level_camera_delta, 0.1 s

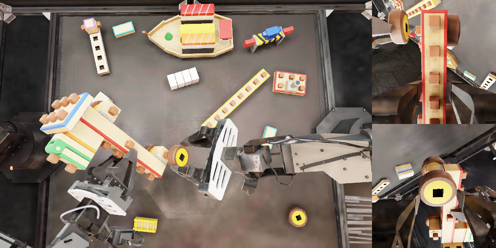R -10 488 -4, -77 64 -1, -31 -38 -87, 51. L -118 464 -1, 44 54 72, -76 64 -2, 31. Camera 697, 0 99 13, 100 0 0

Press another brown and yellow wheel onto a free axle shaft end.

R498501500500500500460 L500500500500500500469
